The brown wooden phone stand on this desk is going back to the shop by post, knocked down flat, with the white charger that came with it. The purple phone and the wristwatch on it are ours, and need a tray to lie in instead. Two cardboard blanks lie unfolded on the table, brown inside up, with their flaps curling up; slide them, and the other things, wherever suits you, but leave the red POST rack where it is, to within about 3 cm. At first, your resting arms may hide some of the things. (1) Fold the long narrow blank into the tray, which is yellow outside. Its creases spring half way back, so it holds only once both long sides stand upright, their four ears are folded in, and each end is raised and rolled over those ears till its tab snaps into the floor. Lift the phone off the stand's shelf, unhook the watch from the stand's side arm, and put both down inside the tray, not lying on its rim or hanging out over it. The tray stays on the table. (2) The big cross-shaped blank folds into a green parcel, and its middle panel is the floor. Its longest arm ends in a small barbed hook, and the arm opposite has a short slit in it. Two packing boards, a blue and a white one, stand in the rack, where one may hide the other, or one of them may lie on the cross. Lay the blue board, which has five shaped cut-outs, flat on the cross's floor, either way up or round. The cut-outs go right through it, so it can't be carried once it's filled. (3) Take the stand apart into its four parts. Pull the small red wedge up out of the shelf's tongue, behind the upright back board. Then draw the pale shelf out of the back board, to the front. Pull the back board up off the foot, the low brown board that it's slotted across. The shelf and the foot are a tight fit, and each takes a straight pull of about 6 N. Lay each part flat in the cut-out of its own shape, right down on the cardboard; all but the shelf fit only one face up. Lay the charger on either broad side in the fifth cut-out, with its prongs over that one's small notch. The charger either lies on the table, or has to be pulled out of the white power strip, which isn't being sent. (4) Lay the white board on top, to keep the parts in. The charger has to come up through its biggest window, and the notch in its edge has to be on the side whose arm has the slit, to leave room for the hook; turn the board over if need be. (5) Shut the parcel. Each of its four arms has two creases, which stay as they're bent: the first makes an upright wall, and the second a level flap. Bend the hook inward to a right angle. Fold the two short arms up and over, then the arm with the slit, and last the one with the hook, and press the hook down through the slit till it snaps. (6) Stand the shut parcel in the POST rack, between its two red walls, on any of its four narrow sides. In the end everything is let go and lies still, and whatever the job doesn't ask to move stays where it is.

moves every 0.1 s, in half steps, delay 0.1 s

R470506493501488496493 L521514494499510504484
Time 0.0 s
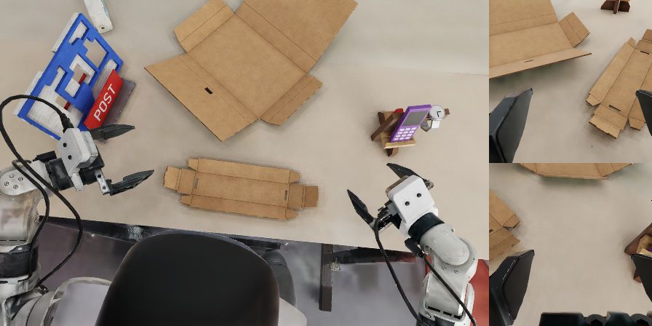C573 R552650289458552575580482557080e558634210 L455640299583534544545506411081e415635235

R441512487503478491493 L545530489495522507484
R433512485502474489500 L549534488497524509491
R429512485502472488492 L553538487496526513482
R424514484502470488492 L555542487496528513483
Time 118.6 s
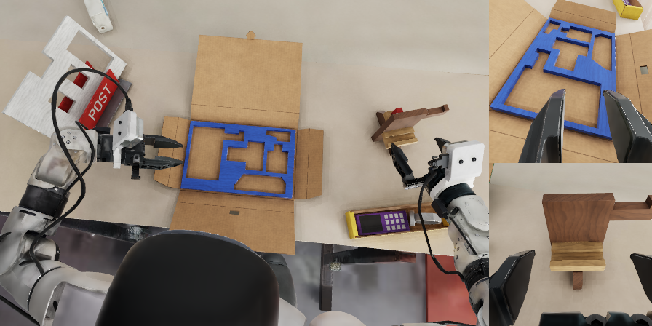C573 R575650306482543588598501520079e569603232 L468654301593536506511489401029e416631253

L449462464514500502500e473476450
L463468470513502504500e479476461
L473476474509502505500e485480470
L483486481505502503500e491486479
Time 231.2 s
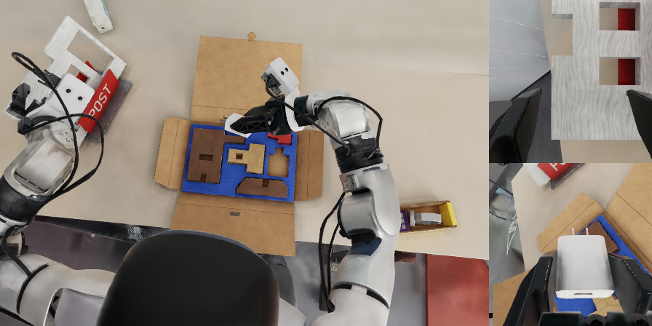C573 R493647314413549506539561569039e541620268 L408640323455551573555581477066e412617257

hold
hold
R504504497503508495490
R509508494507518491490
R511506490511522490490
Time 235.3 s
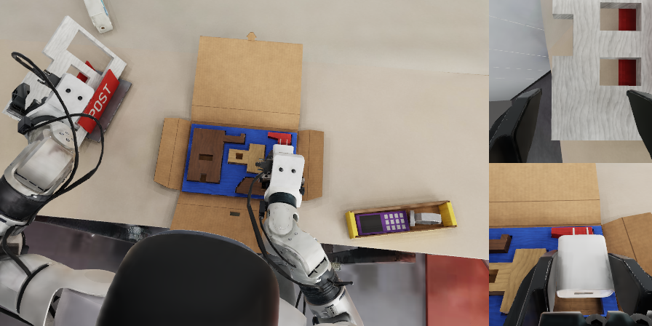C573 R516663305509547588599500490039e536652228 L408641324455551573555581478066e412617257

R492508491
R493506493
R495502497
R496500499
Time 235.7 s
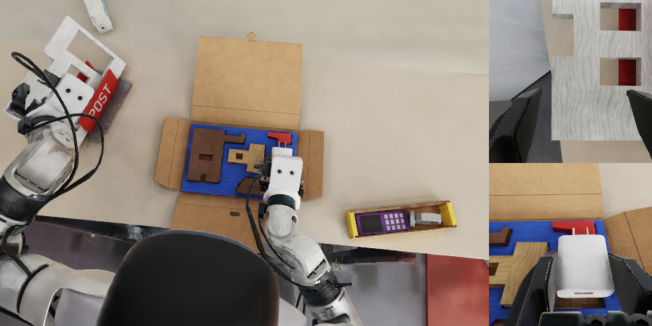C573 R515664304509548587600500490039e536652228 L408641324455551573555581478066e412617257

hold
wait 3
R500502498502500500490
R497504496
R495508495504498499490
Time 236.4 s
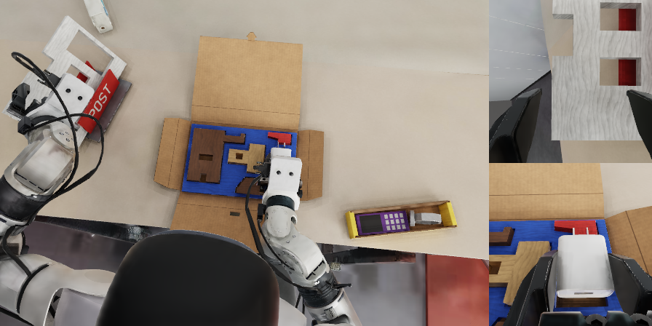C573 R515664304508548588600501491039e536652227 L408641324455551573555581478066e412617257

R497510494
R499514496
R502516500
R504520499
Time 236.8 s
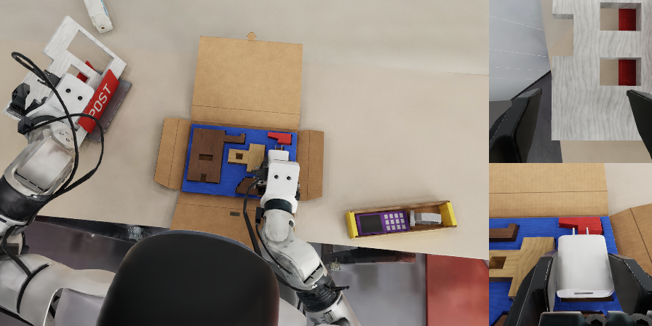C573 R514665303507546589600501491039e536652226 L408641324455551573555581478066e412617257

R504520499
R502514500
R502510500
R502506498
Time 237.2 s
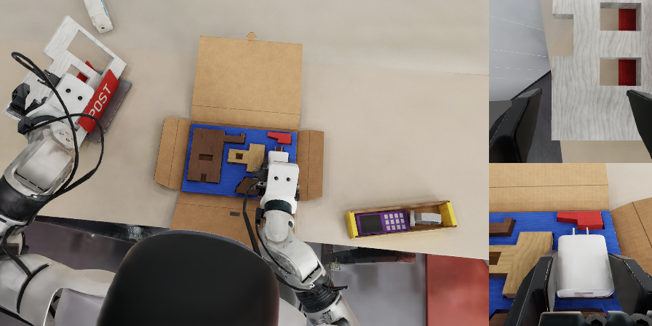C573 R514667303507546589600501491039e536652225 L408641324455551573555581478066e412617257

R502506498
R502506498
R502504500
R502504500
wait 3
R502502500500500500514 L483512521
R502502500500500500508 L467524544502500502500
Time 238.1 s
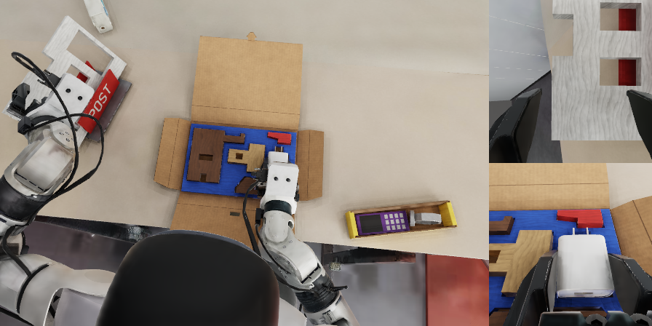C573 R514668303507546589600501491041e536652225 L408641324455551573555581478066e412617258

L470520537
R500482500 L475520531
R500466500 L478518528
R498452500 L480512524
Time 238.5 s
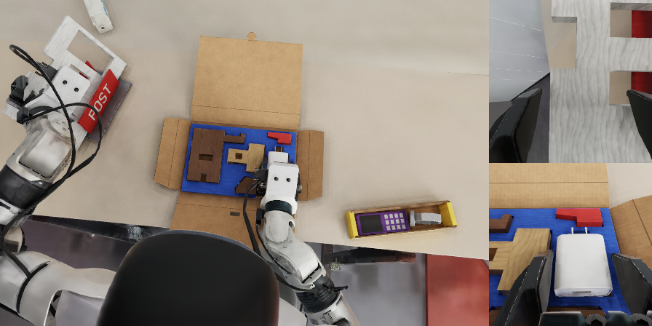C573 R514667303507546588600500492047e536652225 L403644330455550574555581479066e413616259

R498448502500498502500 L488512514
R499454504493486509500 L495508507
R499460506488476516500 L499504504
R497464507483466521500 L498500502500500500467
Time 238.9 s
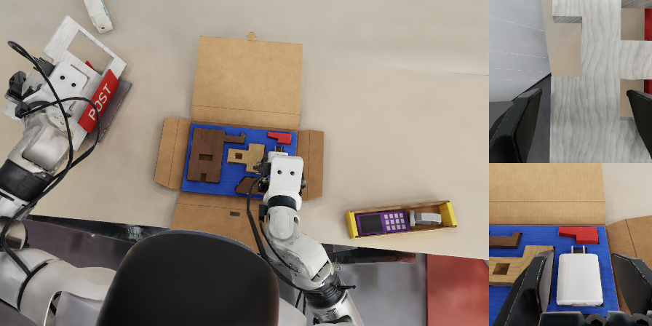C573 R515660303503548587600502495047e537652229 L401646333454550574554581479067e413616260

R495468507482464523500 L500498500500500500467
R495470507482462525505 L500498500500500500460
R497472507480462526505 L500500500500500500460
R499472506480464526505 L494484503500500500460
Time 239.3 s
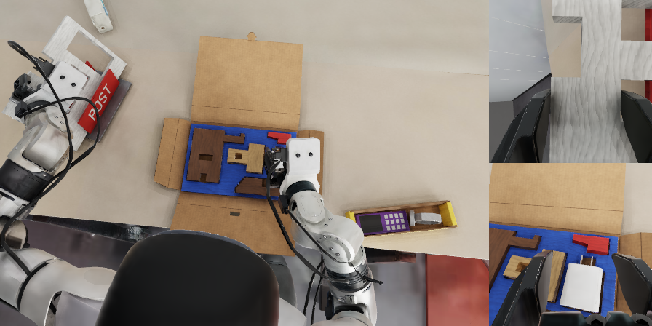C573 R514654305479556580598514516050e542648236 L401646333454550574554581479050e413615260

R497472505480464526500 L487468504500500500460
R497472505480464526500e554446536 L481454507
R499470506480464526500e556438533 L477446510
R497468507480464528505 L475446510
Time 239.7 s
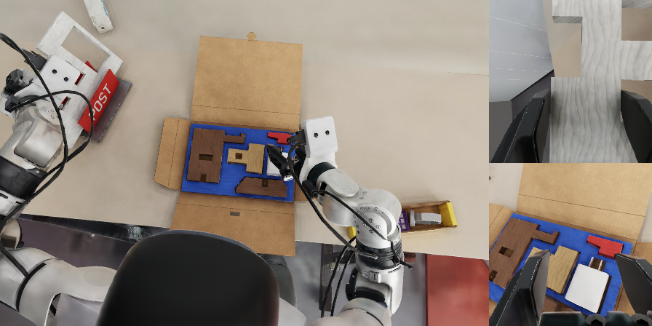C573 R514651306456561565590528534053e549641244 L399642333455551573555581478050e413612260

R491466508481464530505 L473446508
R499468506480464526505 L475444508
R504470510480466524500e526426534 L477442508
R506470509480466524500e522424533 L503440495
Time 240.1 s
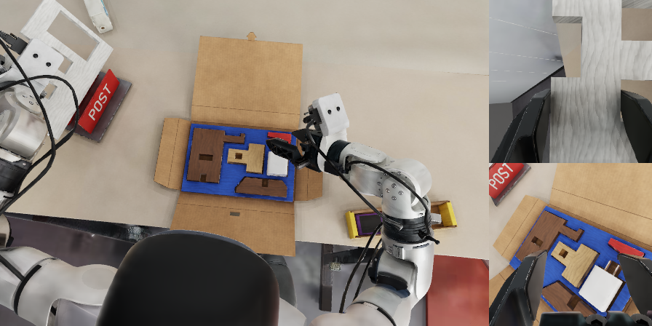C573 R513646307434560545574546549058e555630250 L397634335456551574555580477050e413608261

R506468511480468526500 L528440483
R503478508487480518500 L527460481
R508480509488480516505 L535468478507506503490
R504470510489474518505 L542468473513510504490
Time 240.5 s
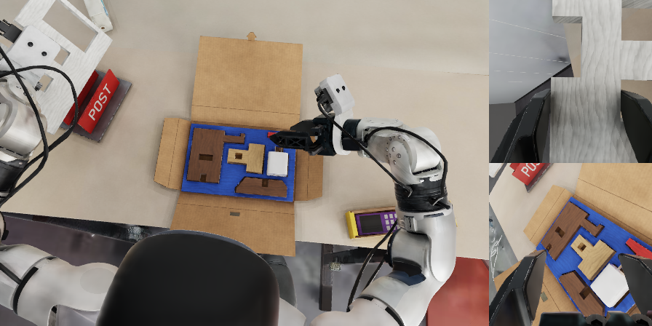C573 R513642307420555523558560555060e557619256 L400626333455550574554581477050e413604260

R509462517487470520500 L560458470525522506490
R510466513483468521500 L566460471534530507490
R510480509488480514500 L565454475538536508490e479492435
R513490506495494507500 L573438488548540506490e482510442
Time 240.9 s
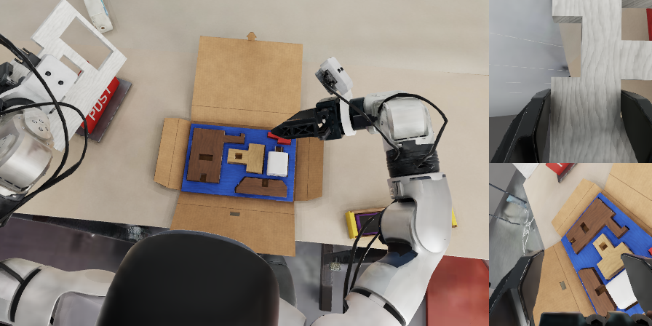C573 R512638308412547502539571558063e552612263 L408628326462545581547585476050e410605253

R511490504 L572426492552540506490
R501484506 L569430489550538506490
R501486508 L558438484547534513490
R499484508 L562450480543536513490
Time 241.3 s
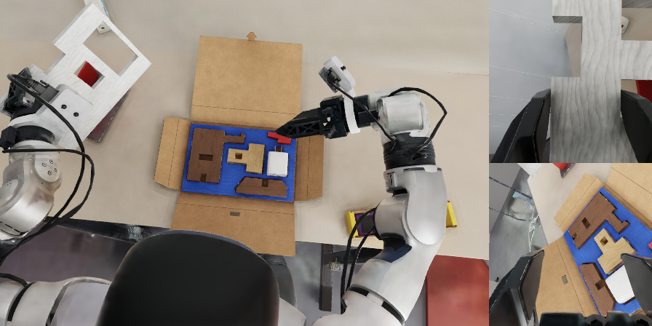C573 R514638308411546500538573557063e550610265 L418623322479526594541590484050e407609243

R499486506 L561458478540536512490
R497488505 L561460476538536512490
R498492502 L563462475538536512490
R498494502e502486500 L560470472536536510490
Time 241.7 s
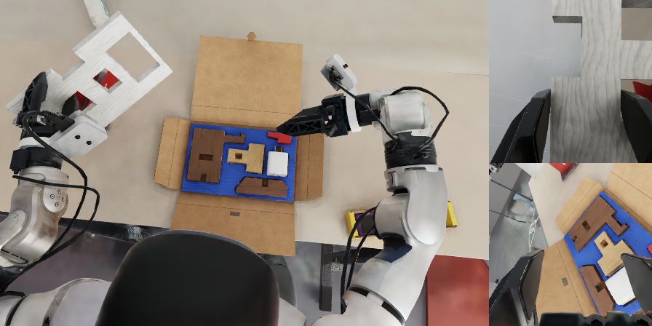C573 R514637309411545501537573557063e550610265 L427619319498506600533594495050e407613234

Re502486500 L562478472534536511490
L560486472532536509490
R502506500 L559490474530534509490
R502504500 L557496474530534507490
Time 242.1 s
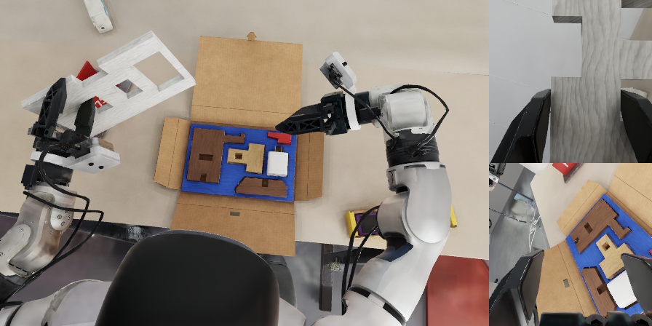C573 R513636309410545501536573558063e550608265 L437615314519487597527596508050e407613230

L557500476528534510490
L559504478528534510490
L560506480528534508490
L556508481528534508490
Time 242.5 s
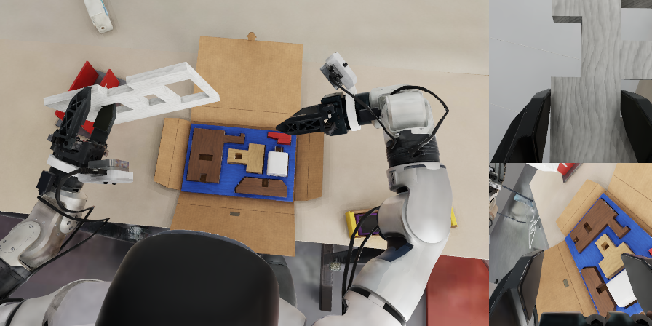C573 R513636309411545501537573558063e550608265 L447614311539472588523595521050e407614232

L554514483524534508490
L554518483524534508490
L554520485524534508490
L554524485522534509490
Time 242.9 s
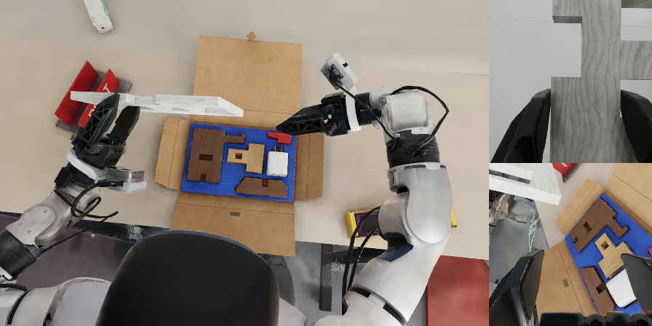C573 R513636309411545501537573558063e550608265 L457613309558460571522591534050e408617240

L553528487522534509490
L553526487522532509490
L553524487521532507490
L553524487520534509490
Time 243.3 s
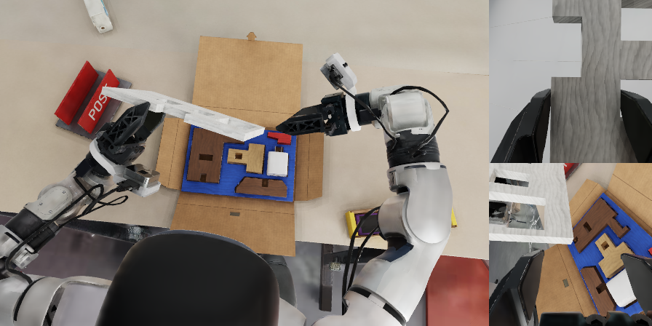C573 R513636309411545501537573558063e550608265 L468616308573454550524586544050e411623248

L551520490522534509490
L551520490522534509490
Re502488500 L531514491512522502490
Re502488500 L527514492511520502490
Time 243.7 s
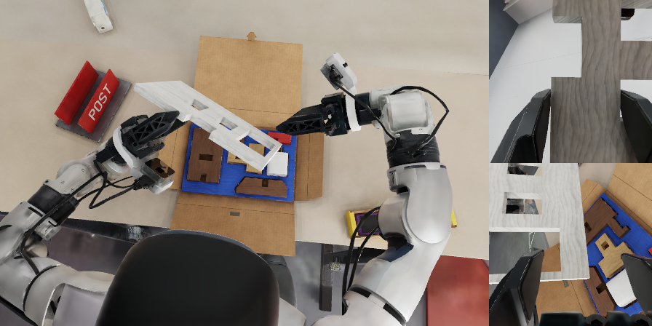C573 R513636309411545501537573558063e550608265 L477619306584453527528581552050e416628256

L525506492512518502490
L531502493514522502490
L517502495508514499490
L513500496506512497490
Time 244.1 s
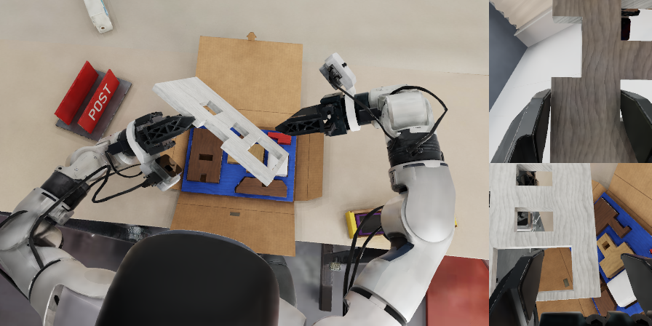C573 R513636309411545500537573558063e550607265 L482621306588456514530578555050e419629261

L511498494506510497490
L515494495508512497490
L515494495508512497490
L515494495508512497490
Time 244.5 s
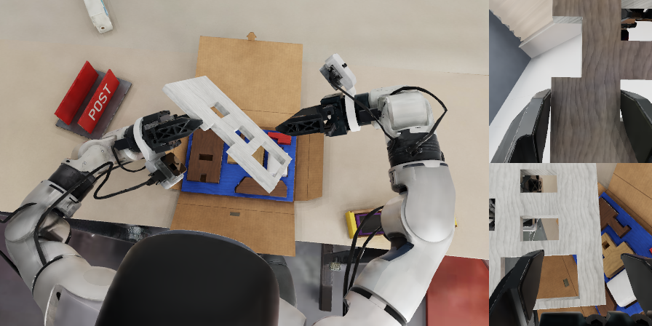C573 R513637309411545500537573558063e550607265 L485622305590457507532576557050e422630264

L515494495508512497490
L510494496503508495490
L504492497501506494490
L499490496499504492490
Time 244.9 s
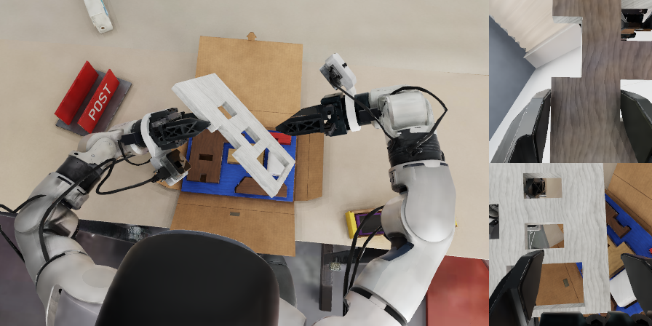C573 R513636309411545501537573558063e550607265 L487623305591459500533574558050e424630267

L499486496501502492490
L499484496501502492490
L500484498501502492490
L498486500499500492490
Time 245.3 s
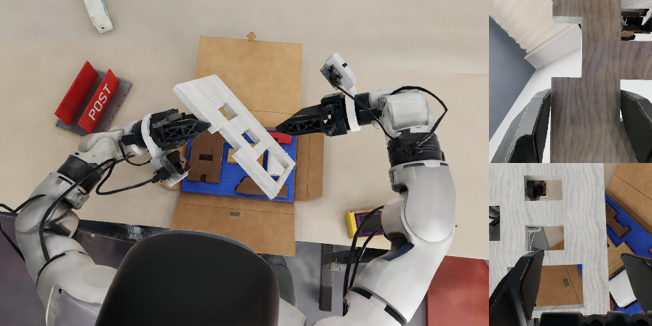C573 R513636309411545501537573558063e550607265 L488623304591458499534574558050e424630267

L498488500499500494490
L500494500
hold
hold
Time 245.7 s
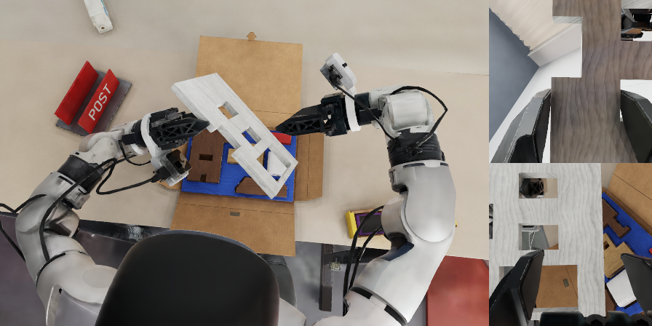C573 R513636309411545501537573558063e550607265 L487621304590456499537573557050e424630267

hold
R484508501
R470516501498498500500
R459520499
R463520498496494501500
R477512498
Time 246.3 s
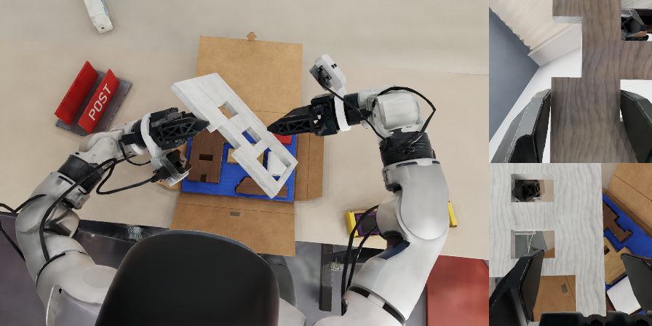C573 R509639310411545500537572558063e549608266 L487621304590456499537573557050e424630267

R481510497
R486510498
R479510497
R477510496
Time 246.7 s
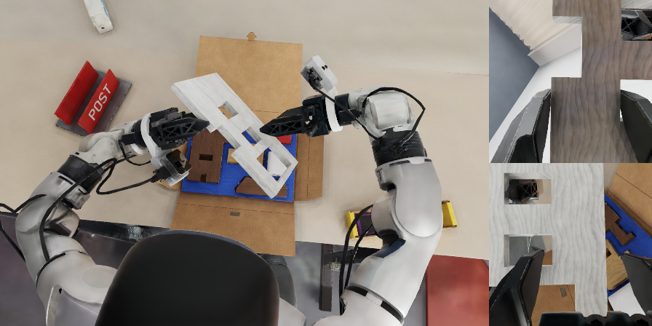C573 R507640310411546500537572558063e548609267 L487621304590456499537573557050e424630267

R479512495
R481510495
R481508495
R487506494
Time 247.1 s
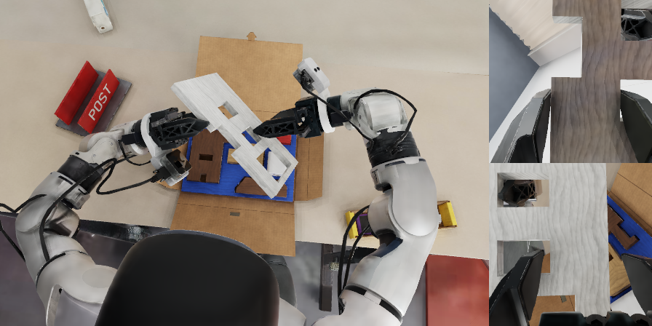C573 R504642310411546500537572558063e547610267 L487621304590456499537573557050e424630267

R489504496
R493502495498498502469
R495502495498498502469
R495502497498500502481
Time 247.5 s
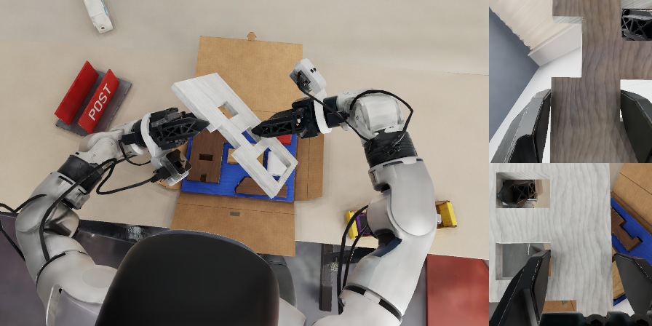C573 R503642310411546499537572558051e547610267 L487621304590456499536573557050e424630267

R497502496498500502484
R497502496498500502484
R497502496498498502484
R498500498
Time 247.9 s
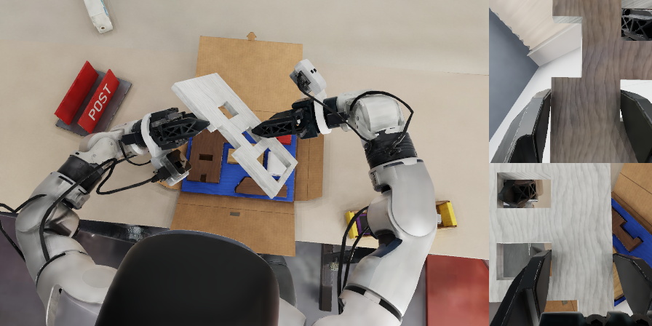C573 R503642310411545499537573558050e547611267 L487621304590456500536573557050e424630267

R498500498
hold
hold
hold
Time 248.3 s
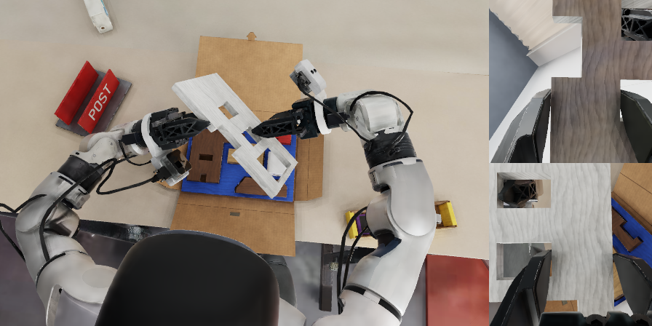C573 R503642310411545499536573558050e547611267 L488622305590456500536574557050e424630267

hold
hold
hold
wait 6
L498498500500500500518
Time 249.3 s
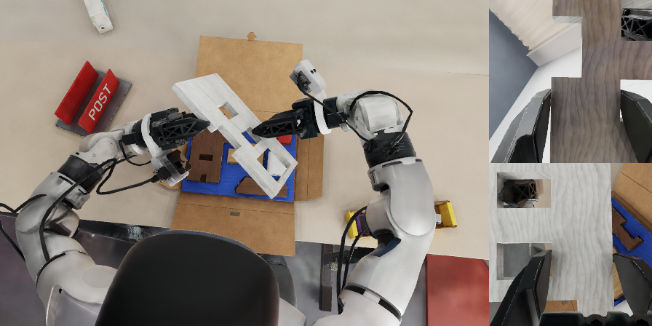C573 R503642310411545499536573558050e547611267 L488622304590456500536574557050e424630267

L498498500500500500518
L500502502500500502515
R503502504 L503510508497496507500
R503502504 L503510508497496507500
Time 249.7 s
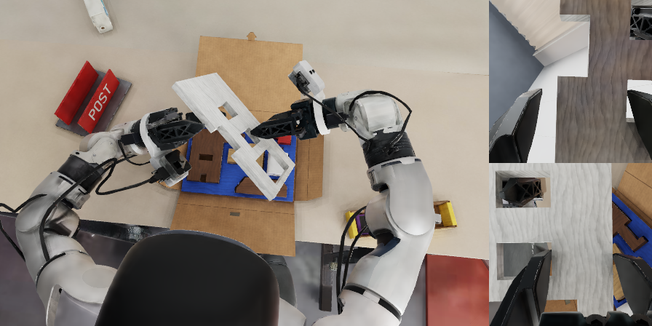C573 R502642309410544498535574558050e547611267 L487620304589454498539572558066e424630267

L501508504
L500506500
L480514499
L462522500
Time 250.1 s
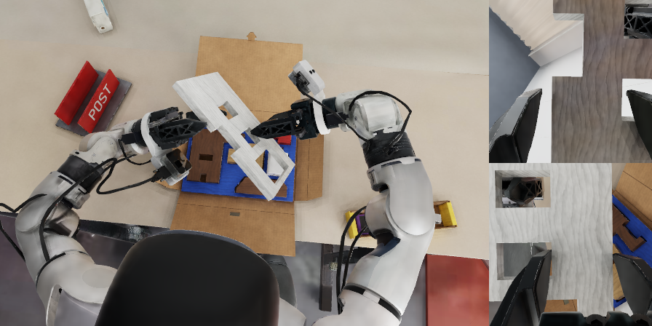C573 R502642309411545498535573558050e547611267 L487621304590455499537573558066e424629267

L447530499
L449534496
L465528496
L483480495
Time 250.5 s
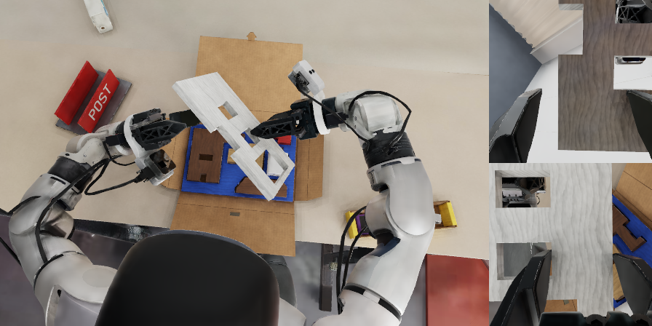C573 R502642309411545498535573558050e547611267 L479624305589454500537572559066e422628266

L493436493
L497438494
L501468494
L502494498
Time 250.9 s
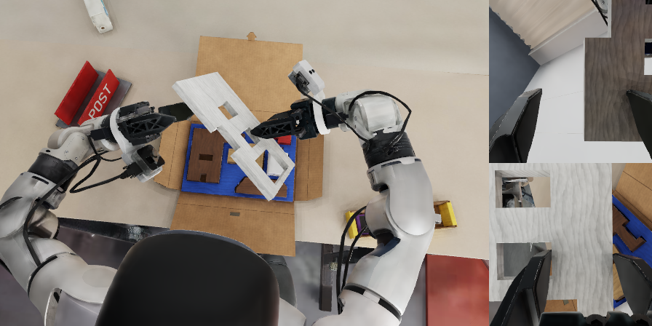C573 R502642309411545498535573558050e547611267 L477617305590456500535573559066e419624265

hold
hold
hold
Le500502500
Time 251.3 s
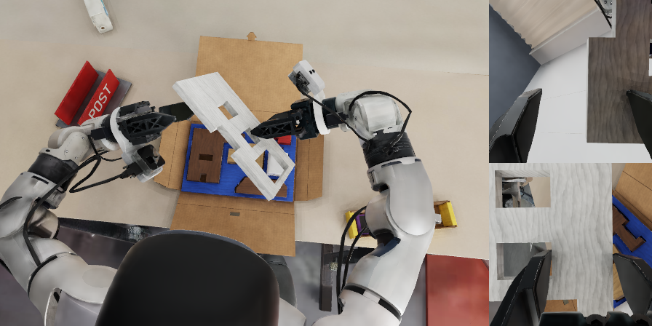C573 R503642309411545498535573558050e547611267 L477616305590456500536573558066e419624265

L499498506498496498500e500502498
L494498515495490497500e497504494
L490498526491482495500e494504491
L485496535487476494500e494506487
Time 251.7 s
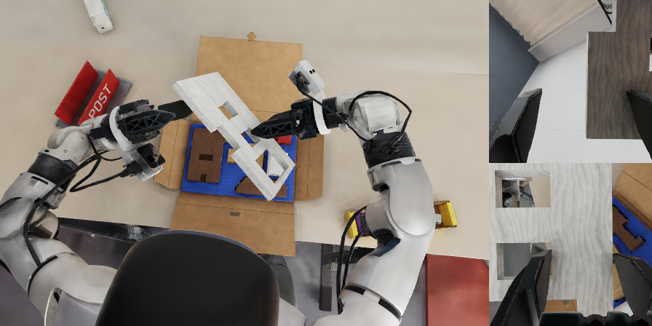C573 R503642309411545498535573558050e547611267 L477616306589455503535574558066e419624265

L479496542483470495500e491506483
L470494552479464493500e489504480
L463496557474460492500e488504478
L453498562470458493500e488502476
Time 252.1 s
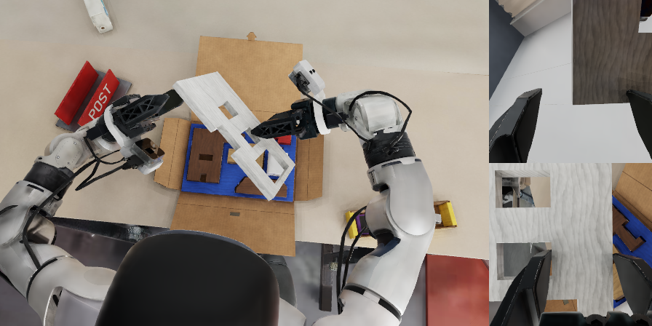C573 R503642309411545498536573558050e547611267 L473616314585454525527580554066e418625262

L444506566466456491500e488502474
L434512568460456490500e486500474
L428520565454456489500e485500470
L420530558448456490500e485498468
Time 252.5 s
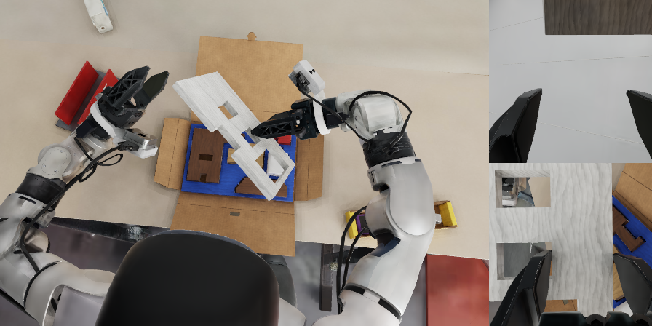C573 R503642309411545498536573558050e547611267 L463619325573460556518589541066e415626257

L417540550443458489500e484496466
L415548540439462486500e484494466
L419556527435468484500e487492468
L425564512432472481500e487490468
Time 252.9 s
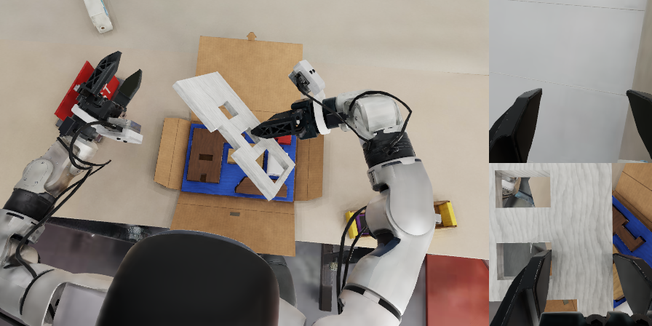C573 R503642309411545498536573558050e547611267 L449628333554481582518598510066e413626252

L437568498430478479500e487488468
L448572482429484477500e489488467
L462570468429490475500e489486469
L476566453429496473500e489484469
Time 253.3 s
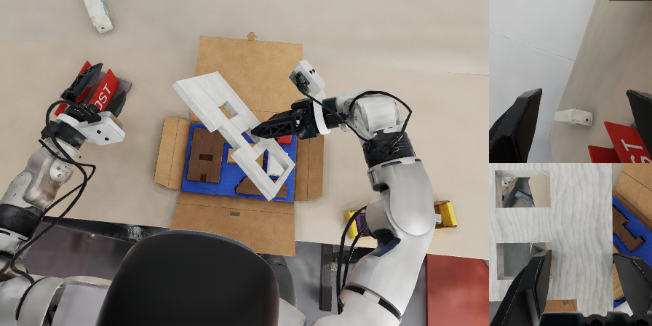C573 R503642309411545498536573558050e547611267 L438641332542514590531591471066e411624246

L493556442430502471500e489482471
L505548434434508468500e492482473
L517536428438512468500e492482477
L524526425442514467500e492480477
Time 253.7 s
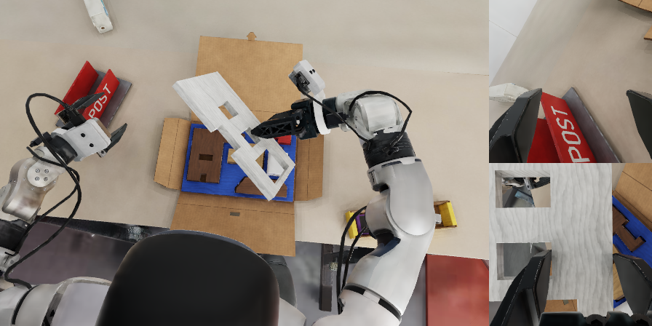C573 R503642309411545498536573558050e547611267 L437652322548542577545564437066e409621241

L532514422446516468500e494480479
L536504421452518467500e495480481
L536496425456520469500e495482483
L535490429461520470500e496484487
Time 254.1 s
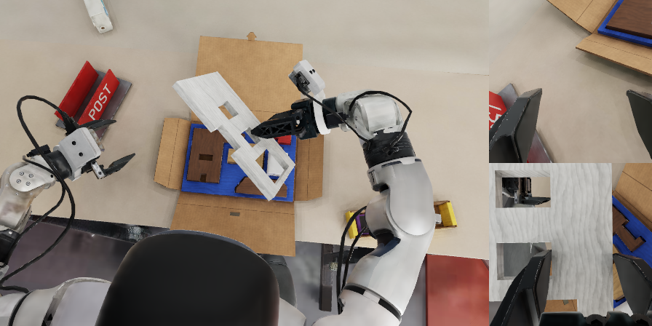C573 R503642309411545498536573558050e547611267 L442655308564552556548531418066e408618237

L530486436465518473500e498486488
L525484443472516478500e498486488
L521484454479514483500e499488492
L517488465484512486500e499490494
